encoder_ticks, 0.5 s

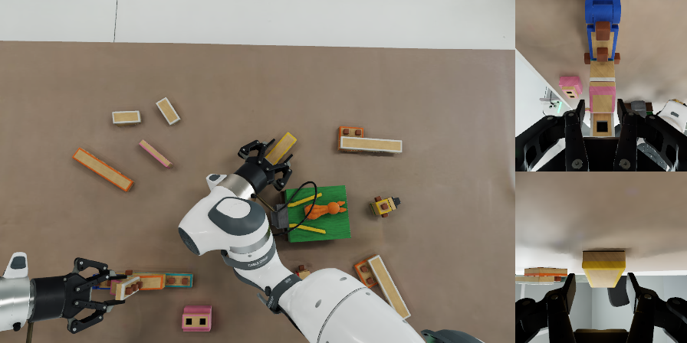R joints 35 41 10 -92 -76 109 -50, 633 -76 26, 64 -58 -50, 67 74 0, 57. L joints 2 -34 1 -164 -50 111 -54, 308 278 123, -2 -72 -69, 100 -2 0, 47. Camera 452 1 864, 15 -2 -99, 0 -100 2
2447,2515,2161,996,1183,3286,1485,57,2076,1666,2058,186,1476,3316,1434,47

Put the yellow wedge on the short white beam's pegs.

2449,2521,2161,1002,1182,3284,1485,57,2058,1678,2053,181,1467,3345,1436,48
